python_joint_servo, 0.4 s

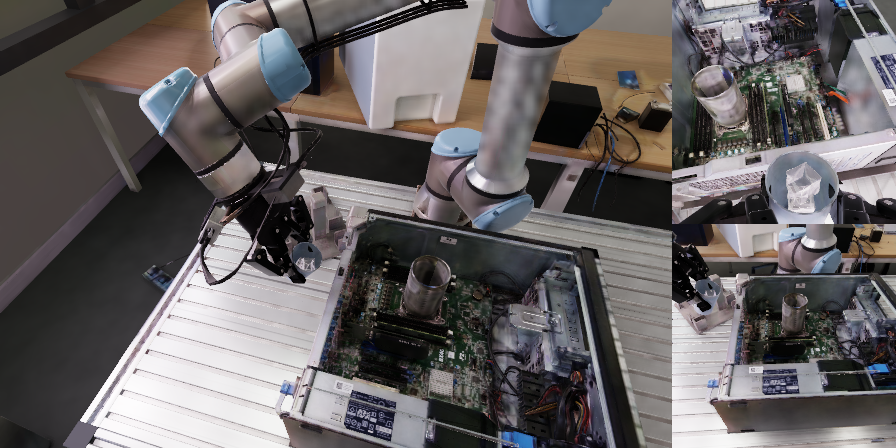R joints 35 -82 95 -78 -71 41, 423 -228 232, 4 50 -87, 99 -16 -4, 46. Camera 766 -83 725, -66 -18 -73, -26 97 0
arm.servo_j([0.603, -1.439, 1.654, -1.363, -1.244, 0.711])
arm.gripper.move(0.046)

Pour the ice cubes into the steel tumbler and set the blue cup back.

arm.servo_j([0.679, -1.842, 1.983, -1.516, -1.370, 0.926])
arm.gripper.move(0.030)
